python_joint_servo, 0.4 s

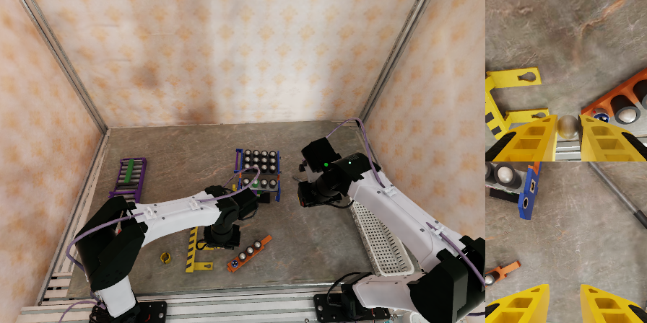R joints 23 75 67 -64 5 14, 257 -209 181, 30 4 -95, 15 -99 1, 24. L joints -52 103 70 -59 1 -47, 173 50 66, -2 3 -100, -14 -99 -2, 17. Camera -119 16 833, 62 -4 -78, -5 -100 2
right.servo_j([0.399, 1.314, 1.166, -1.124, 0.083, 0.246])
right.gripper.move(0.024)
left.servo_j([-0.909, 1.792, 1.224, -1.038, 0.012, -0.823])
left.gripper.move(0.017)

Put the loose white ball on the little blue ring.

left.servo_j([-1.047, 1.794, 1.223, -1.000, 0.010, -0.723])
left.gripper.move(0.000)
